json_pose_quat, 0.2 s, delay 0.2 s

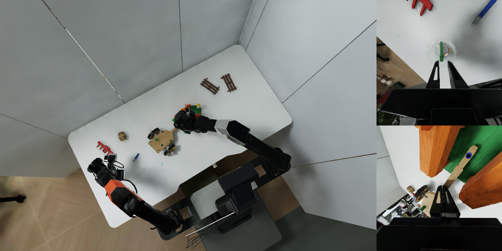R 428 61 49, 36 40 -84, -66 -53 -54, 0. L 341 462 89, 14 1 -99, -46 -89 -7, 19. Camera 119 148 1462, 20 -10 -98, -46 -89 0
{"right": {"position": [0.428, 0.061, 0.049], "rotation": [0.271, -0.869, 0.405, -0.083], "gripper": 0.000}, "left": {"position": [0.341, 0.462, 0.089], "rotation": [0.023, -0.969, 0.238, -0.066], "gripper": 0.019}}

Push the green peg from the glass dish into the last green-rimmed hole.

{"right": {"position": [0.426, 0.060, 0.047], "rotation": [0.267, -0.871, 0.405, -0.081]}, "left": {"position": [0.342, 0.469, 0.074], "rotation": [0.023, -0.972, 0.225, -0.065], "gripper": 0.018}}
